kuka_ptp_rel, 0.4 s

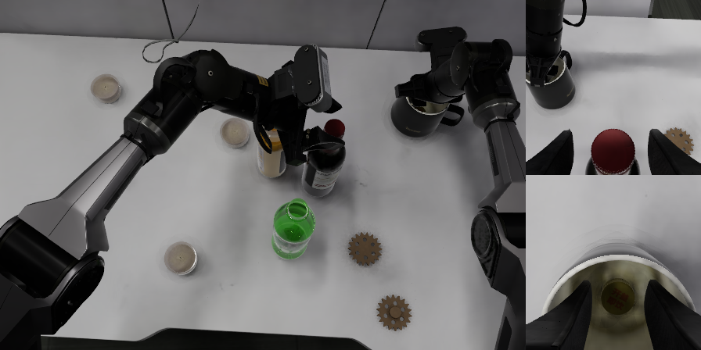R joints 5 142 -126 0 62 -7, 561 -264 76, 31 6 -95, 17 -99 0, 35. L joints -30 122 -113 -49 59 73, 403 -76 246, 7 -80 -60, -100 -9 0, 50. Camera 96 -1 865, 34 2 -94, 7 -100 0

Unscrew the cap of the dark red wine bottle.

R: PTP_REL {A1 3.33, A2 -11.39, A3 13.05, A4 -7.52, A5 -7.21, A6 6.11}
R: GRIP(34.9)
L: GRIP(49.7)
